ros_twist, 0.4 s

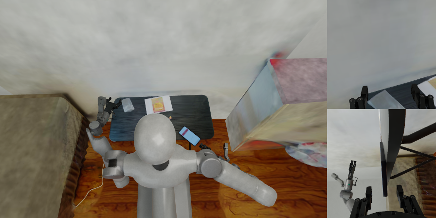R 186 -287 7, 68 73 0, -1 1 -100, 41. L 461 324 226, 93 -25 -26, -26 -97 3, 70. Camera -146 -24 1228, 47 1 -88, -1 -100 -2

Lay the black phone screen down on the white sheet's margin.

right_twist: {linear: {x: 0.053, y: 0.058, z: -0.003}, angular: {x: -0.01, y: 0.01, z: 0.00}}
right_gripper: {position: 0.039}
left_twist: {linear: {x: 0.000, y: 0.000, z: 0.000}, angular: {x: 0.00, y: 0.00, z: 0.00}}
left_gripper: {position: 0.070}
